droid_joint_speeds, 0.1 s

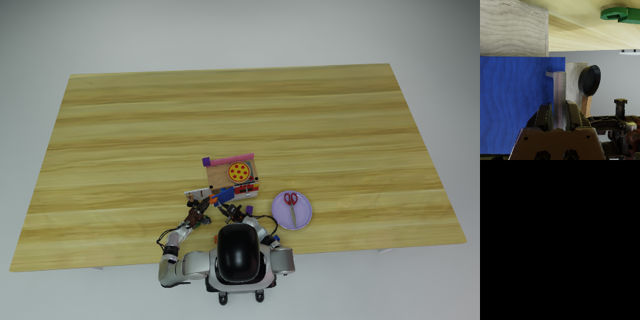R joints -9 -8 39 15 9 -6 17, 274 78 111, 57 80 -17, -81 58 -1, 11. L joints 5 42 -11 7 63 -33 24, 288 128 170, 78 -63 1, -1 0 100, 19. Camera -110 -7 1299, 46 -1 -89, -4 -100 -1

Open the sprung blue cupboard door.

[0.00, 0.00, 0.00, 0.00, 0.00, 0.00, 0.00, 1.00, 0.05, -0.05, -0.01, -0.12, -0.02, 0.11, -0.09, 1.00]
